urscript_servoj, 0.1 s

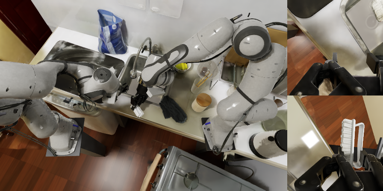R joints 1 31 64 -138 34 151 -10, 103 39 108, -58 38 -72, -41 63 66, 34. L joints -49 -20 -20 -165 1 154 78, 169 126 150, 17 -9 -98, 52 -84 17, 62. Camera -245 -2 1070, 41 -1 -91, -2 -100 0
servoj([0.0102, 0.5409, 1.1197, -2.4040, 0.5963, 2.6372, -0.1787]) # right
rq_move(157) # right
servoj([-0.8506, -0.3544, -0.3541, -2.8753, 0.0123, 2.6959, 1.3581]) # left
rq_move(77) # left

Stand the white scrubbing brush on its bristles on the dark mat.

servoj([-0.2750, 0.8335, 1.3160, -2.5537, 0.7961, 2.8316, -0.5593]) # right
rq_move(255) # right
servoj([-0.9017, -0.4793, -0.5766, -2.9052, 0.0281, 2.6761, 1.0724]) # left
rq_move(78) # left
